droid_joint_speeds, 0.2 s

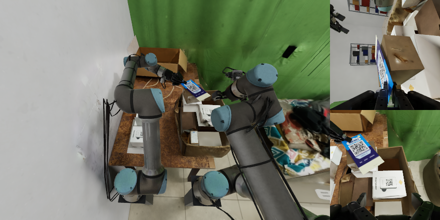R joints -73 -54 -113 -76 83 -163, 373 -282 429, 47 1 -88, -2 -100 -2, 87. L joints -86 -132 -53 -141 29 60, 647 -103 306, -34 -90 -27, 10 26 -96, 9. Camera -126 3 962, 62 4 -78, 4 -100 -2

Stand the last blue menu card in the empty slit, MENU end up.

[0.00, 0.00, 0.00, 0.00, 0.00, 0.00, 0.00, -0.01, 0.03, 0.20, -0.22, -0.01, -0.01, 1.00]
